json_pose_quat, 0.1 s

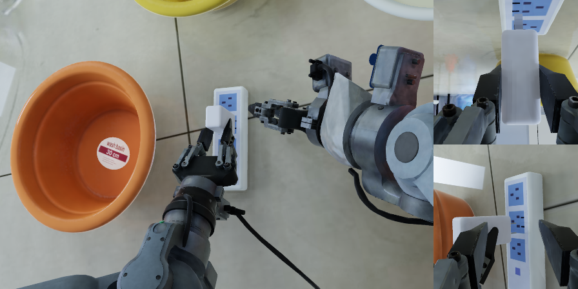R 455 -29 115, 30 74 -60, 4 -64 -77, 42. L 439 48 91, 82 3 -58, -4 100 0, 26. Camera 301 -201 716, 16 37 -92, 7 -93 -37
{"right": {"position": [0.455, -0.029, 0.115], "rotation": [0.423, -0.893, 0.044, -0.145], "gripper": 0.042}, "left": {"position": [0.439, 0.048, 0.091], "rotation": [0.460, -0.018, 0.888, 0.010], "gripper": 0.026}}

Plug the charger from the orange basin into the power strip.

{"right": {"position": [0.454, -0.029, 0.114]}, "left": {"position": [0.444, 0.047, 0.087], "rotation": [0.456, -0.015, 0.890, 0.007], "gripper": 0.000}}
